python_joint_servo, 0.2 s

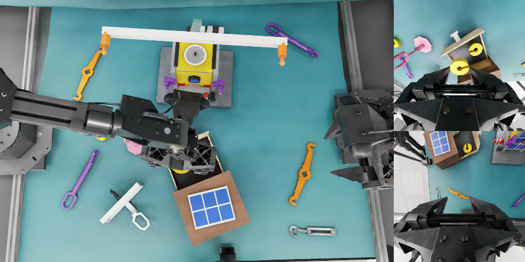R joints 26 -45 45 -4 64 29, -86 -265 214, -13 41 -90, 99 1 -14, 63. L joints -8 21 0 -8 69 -86, -87 33 92, -12 2 -99, -17 -99 0, 52. Camera -150 0 778, 20 -1 -98, -2 -100 0
right.servo_j([0.451, -0.777, 0.784, -0.068, 1.120, 0.509])
right.gripper.move(0.063)
left.servo_j([-0.144, 0.359, 0.008, -0.132, 1.208, -1.493])
left.gripper.move(0.052)

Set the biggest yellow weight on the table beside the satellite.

left.servo_j([-0.186, 0.219, 0.138, -0.132, 1.215, -1.506])
left.gripper.move(0.040)
